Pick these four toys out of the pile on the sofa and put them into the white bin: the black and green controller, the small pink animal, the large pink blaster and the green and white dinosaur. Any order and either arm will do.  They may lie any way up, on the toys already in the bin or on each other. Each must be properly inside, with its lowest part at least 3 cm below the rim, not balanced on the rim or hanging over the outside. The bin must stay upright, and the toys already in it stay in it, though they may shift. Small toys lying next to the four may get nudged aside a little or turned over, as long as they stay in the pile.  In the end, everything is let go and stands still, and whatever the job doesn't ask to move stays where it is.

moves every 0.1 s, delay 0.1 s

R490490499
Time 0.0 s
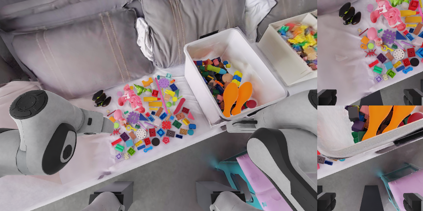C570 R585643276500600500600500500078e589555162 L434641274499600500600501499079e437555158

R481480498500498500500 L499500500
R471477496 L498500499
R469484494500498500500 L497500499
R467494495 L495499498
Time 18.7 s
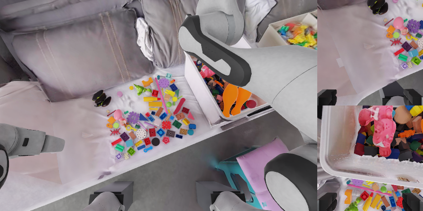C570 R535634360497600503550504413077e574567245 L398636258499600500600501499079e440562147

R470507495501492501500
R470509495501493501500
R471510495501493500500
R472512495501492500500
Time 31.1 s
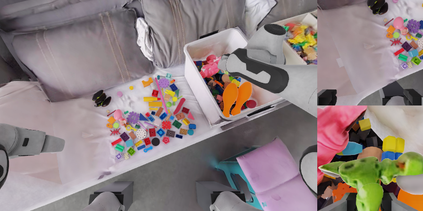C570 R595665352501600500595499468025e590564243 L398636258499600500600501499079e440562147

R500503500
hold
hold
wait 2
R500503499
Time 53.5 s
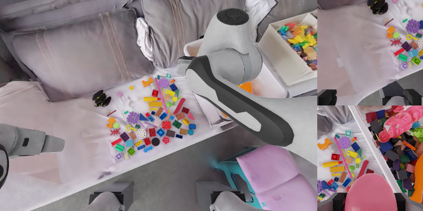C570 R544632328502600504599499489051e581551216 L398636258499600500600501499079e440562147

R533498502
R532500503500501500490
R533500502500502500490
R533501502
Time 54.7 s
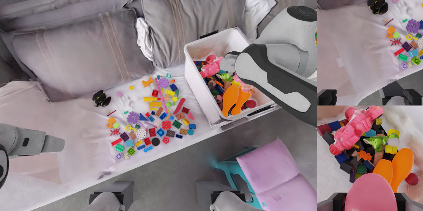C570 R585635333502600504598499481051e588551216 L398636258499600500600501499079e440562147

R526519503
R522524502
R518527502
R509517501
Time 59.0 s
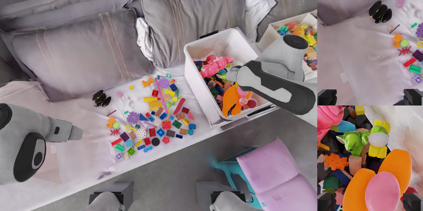C570 R600656335501600505598500480079e590555226 L403645273481598505598519492079e439555159

R502479500 L506510516502501505500
R503473500 L505510519503502507500
R502471499 L507513518502502507500
R504471498 L507514519501502507500
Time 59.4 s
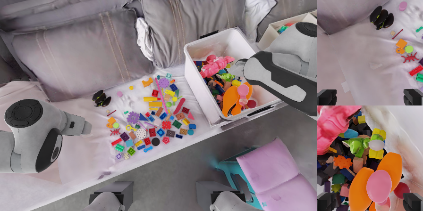C570 R600643335501600505598500480079e590553222 L407652281472596508595528490079e439552170

R506473500 L505510521503502508500
R506473501 L507511518502502507500
R512476500 L507515520502502508500
R519482500 L507514525503503510500
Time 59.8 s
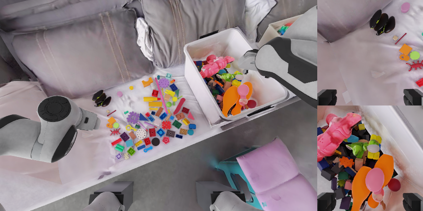C570 R602634335501600505598500480079e590552218 L409655287464593511592537488079e440549180

R525483501 L511519530503505508500
R524484501 L511520529501507505500
R523490502 L508517528500508503500
R525493502 L510517528499509501500
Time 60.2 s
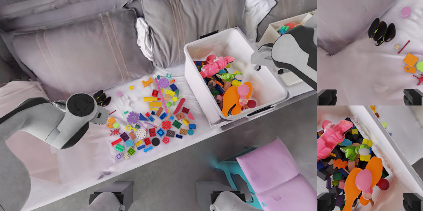C570 R613627336502600505598499480079e592552219 L413663300456588517586547479079e438549197

R525496502 L512518529499510501500
R525497502 L510518529499510501500
R525498502 L511518528499508501500
R526498502 L511519528499507500500
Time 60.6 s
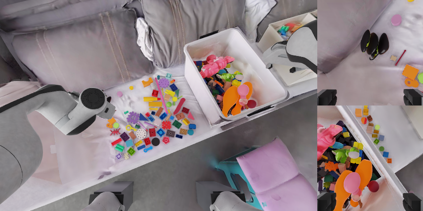C570 R622626336502600504598499480079e593553220 L418670310458588521582547467079e434551210

R526497502 L509521527499508501500
R526497502 L508524525499508501500
R523498502 L506524521500508501500
R519499501 L503521517500507500500
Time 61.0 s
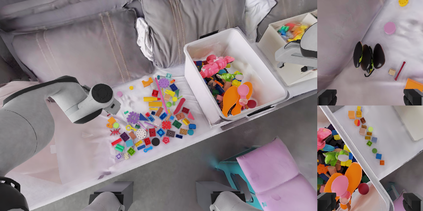C570 R635626337502600504598499480079e596554224 L422681321460588524576547455079e430556225

R515498501 L501517512500506500500
R508498501 L501509507500503500500
R507498501 L501508505500503501500
R507499500 L500509504500503501500
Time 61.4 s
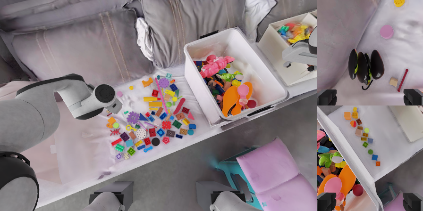C570 R639625338502600504598499480079e597555225 L422685325461588526573547451079e428559232

R509499500 L499512504500503500500
R507499500 L499510504
R505499501 L499506503500502500500
R505499501 L500506503500503501500
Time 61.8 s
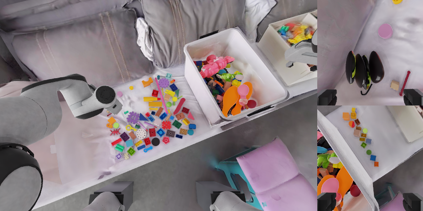C570 R641625338502600504598499480079e597555226 L421689326461588527571547448079e427562235

R506499500 L500508503
R506499500 L500508503500502500500
R503498500 L500505502
hold
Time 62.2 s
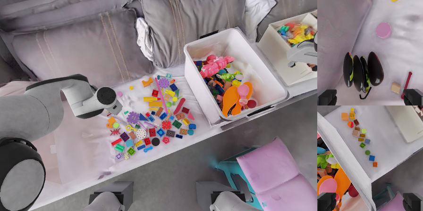C570 R643625338502600504598499480079e598555227 L421692326462588528569547445079e426563237

hold
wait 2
L496510504
L492520508500499499500
L494517507
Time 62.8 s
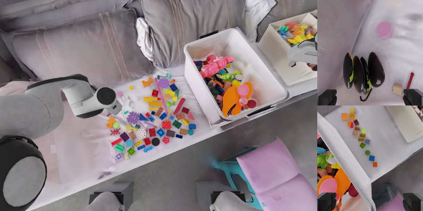C570 R643625338502600504598499480079e598555227 L420694327462588528569547445079e426564238

L496513507
L496510505
L494515505
L496511504
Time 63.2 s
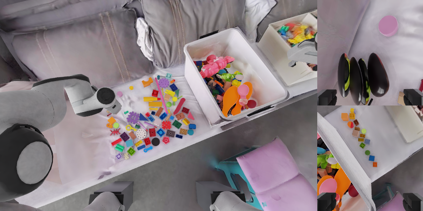C570 R643625338502600504598499480079e598555227 L418700329462588527570547446079e424568243

L498505504
L498505503
L497509502
L497508503
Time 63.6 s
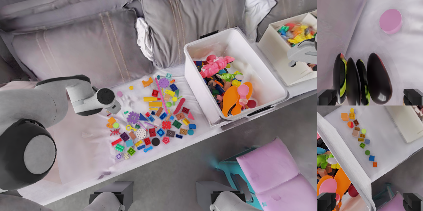C570 R643625338502600504598499480079e598555227 L416704331462588527570547446079e423571246

L498506503
L498506503
L498507503
L499504502
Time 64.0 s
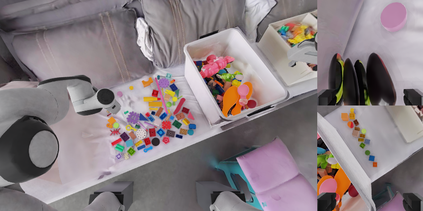C570 R643625338502600504598499480079e598555227 L415707332462589527570547446079e422573248

hold
hold
hold
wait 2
L500500499500500500460
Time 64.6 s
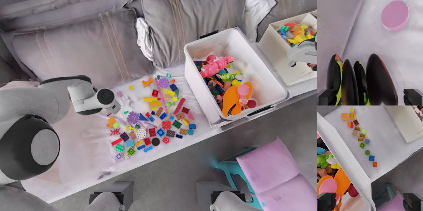C570 R643625338502600504598499480079e598555227 L415707332462588527570547446079e422574249

L500500499500500500460
L500500500500500500460
L500500500500500500460
L500500500500500500460
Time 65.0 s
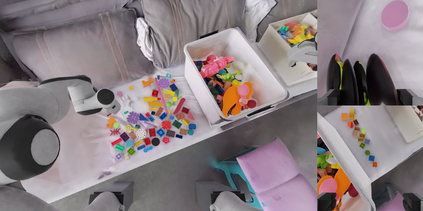C570 R643625338502600504598499480079e598555227 L415707332462588528570547446061e422573248

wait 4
L502486498
L504471497
L511454496
L516450495
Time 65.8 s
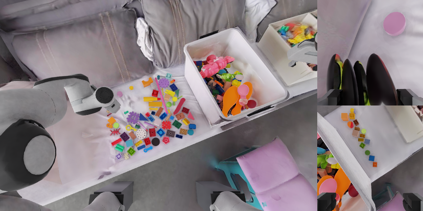C570 R643625338502600504598499480079e598555227 L417696332463588529570547446061e425568242

L528454495499502500490
L535458497499505499490
L542464499498505498490
L544467500498505498490
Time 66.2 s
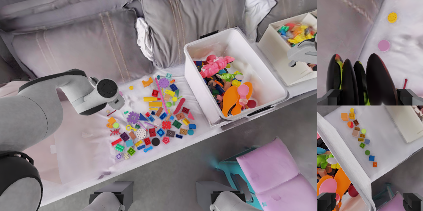C570 R643625338502600504598499480079e598555227 L432678331466589530568546442061e431558230

L546469501498505499490
L546469500499505499490
L545469501499504499490
L545468502499505499490
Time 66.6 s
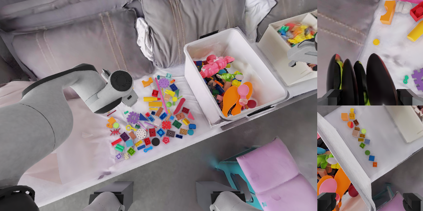C570 R643625338502600504598499480079e598555227 L452664332470590532564544437061e437555222

L545469502498505499490
L545468502499505498490
L544469501499505498490
L544469501499505499490
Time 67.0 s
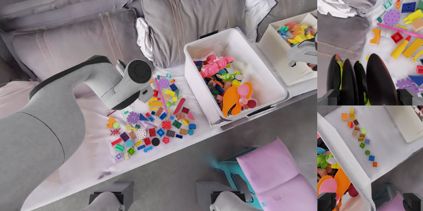C570 R643625338502600504598499480079e598555227 L472651333475591534560542432061e441553218

L539473501498504499490
L535476502499503499490
L529481502499503499490
L529483502499503499490
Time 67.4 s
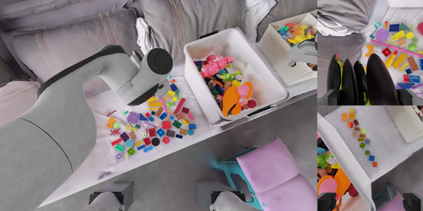C570 R643625338502600504598499480079e598555227 L486641333478591535557541429061e444553217

L530484502498503499490
L531484502499503499490
L531486502499503499490
L531487502499503499490
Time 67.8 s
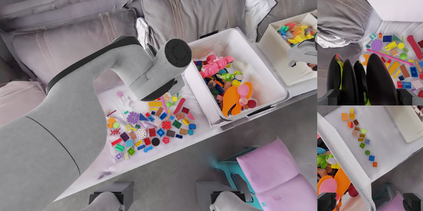C570 R643625338502600504598499480079e598555227 L500634333482591536554540426061e446554219

L531489502498503499490
L532489502499503499490
L533490502499503499490
L533490503499503500490
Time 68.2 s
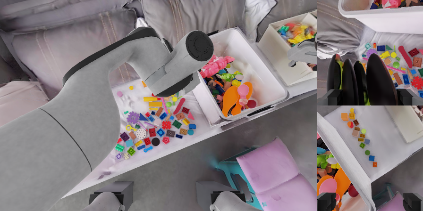C570 R643625338502600504598499480079e598555227 L512630334485592536551538423061e448556223

L533492503499503500490
L534493503500503499490
L533495502500503499490
L533496502499503499490
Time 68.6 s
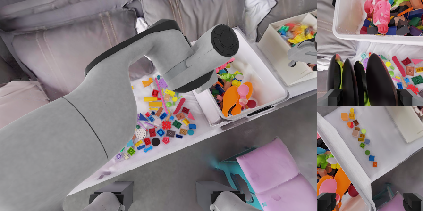C570 R643625338502600504598499480079e598555227 L527626335488592537548538421061e452559229

L533497503499503499490
L533497504499503500490
L534498503500503500490
L535498503500502499490
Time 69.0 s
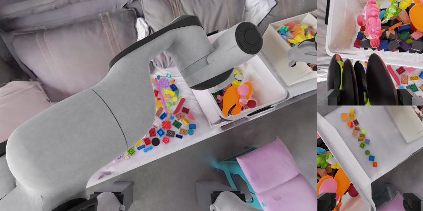C570 R643625338502600504598499480079e598555227 L543625335491593537544537418061e458565236

L534499503499502499490
L533500504499503500490
L533501504499503500490
L533502503500503499490
